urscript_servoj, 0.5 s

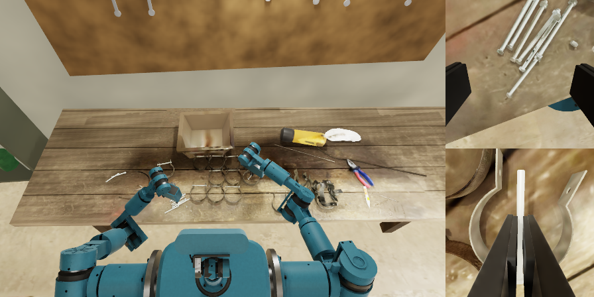R joints 157 -96 24 48 48 -92 -93, 599 -203 49, 11 -8 -99, -63 -78 -1, 3. L joints -117 -91 139 -114 -23 126 -36, 434 232 95, 7 -4 -100, -43 -90 0, 71. Camera -106 -16 1303, 57 -1 -82, -1 -100 1
servoj([2.7368, -1.6824, 0.4194, 0.8430, 0.8333, -1.6068, -1.6188]) # right
rq_move(243) # right
servoj([-2.0414, -1.5868, 2.4256, -1.9902, -0.3935, 2.2076, -0.6239]) # left
rq_move(3) # left

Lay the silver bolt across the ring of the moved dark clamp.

servoj([2.6931, -1.7140, 0.4457, 0.7679, 0.7704, -1.5613, -1.6638]) # right
rq_move(255) # right
rq_move(0) # left
